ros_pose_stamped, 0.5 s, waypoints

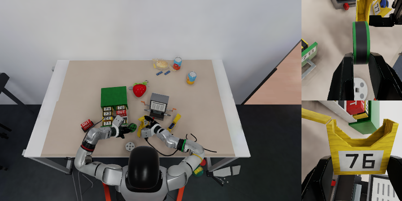R 337 15 104, 64 66 -41, 46 11 88, 62. L 271 110 123, 39 -70 -59, -60 -69 42, 17. Camera -108 -15 1107, 51 1 -86, 5 -100 2
right_pose: {position: {x: 0.3366, y: 0.0154, z: 0.1045}, orientation: {x: 0.412, y: 0.730, z: 0.527, w: 0.138}}
right_gripper: {position: 0.0618}
left_pose: {position: {x: 0.2711, y: 0.1095, z: 0.1234}, orientation: {x: 0.863, y: -0.227, z: 0.314, w: 0.324}}
left_gripper: {position: 0.0170}

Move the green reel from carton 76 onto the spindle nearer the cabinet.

right_pose: {position: {x: 0.3502, y: -0.0488, z: 0.1563}, orientation: {x: 0.484, y: 0.601, z: 0.623, w: 0.125}}
right_gripper: {position: 0.0579}
left_pose: {position: {x: 0.2793, y: 0.1073, z: 0.1195}, orientation: {x: 0.867, y: -0.217, z: 0.332, w: 0.303}}
left_gripper: {position: 0.0138}
